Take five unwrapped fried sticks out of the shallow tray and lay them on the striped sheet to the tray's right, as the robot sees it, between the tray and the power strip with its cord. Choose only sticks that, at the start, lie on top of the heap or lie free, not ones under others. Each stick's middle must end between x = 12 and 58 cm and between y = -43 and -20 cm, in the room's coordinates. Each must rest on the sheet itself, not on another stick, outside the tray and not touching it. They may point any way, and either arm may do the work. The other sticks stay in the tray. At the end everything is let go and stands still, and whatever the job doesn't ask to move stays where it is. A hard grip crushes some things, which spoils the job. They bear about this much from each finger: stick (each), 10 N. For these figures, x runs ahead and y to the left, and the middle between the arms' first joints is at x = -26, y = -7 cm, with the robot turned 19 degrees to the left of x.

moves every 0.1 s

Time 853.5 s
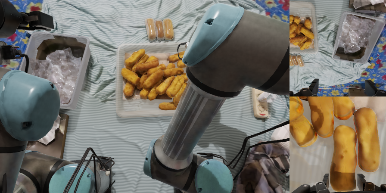C570 R570726381500600502473498596055 L432608335496586550400500493088

hold
hold
R500500500500500500493
R500500500500500500493
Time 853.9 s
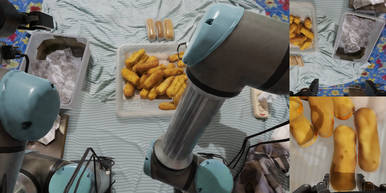C570 R570726381500600502473498596054 L432608335496586550400500493088

R500500500500500500493
hold
hold
hold
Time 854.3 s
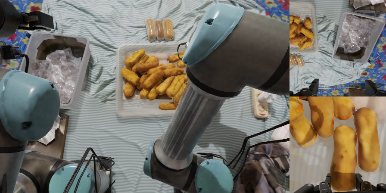C570 R570726381500600502473498596047 L432608335496586550400500493088

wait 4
R500495500
R500490499
R500474499
R500459500
R501447500
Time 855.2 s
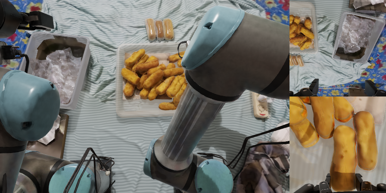C570 R570721380500600502473499596047 L432608335496586550400500493088

R501439500
R501446500
R500455499
R500469500
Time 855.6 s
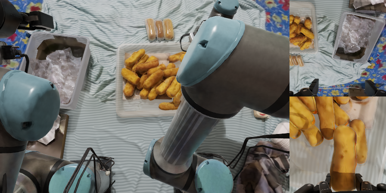C570 R570708380500600502473499596047 L432608335496586550400500493088

R500481500
R500489500
R501494500
R501496501
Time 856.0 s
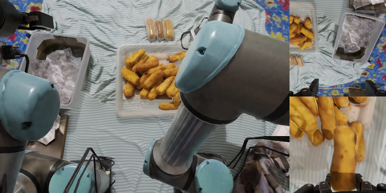C570 R570705380500600502473499596047 L432608335496586550400500493088

R501498501
R501498501
hold
hold
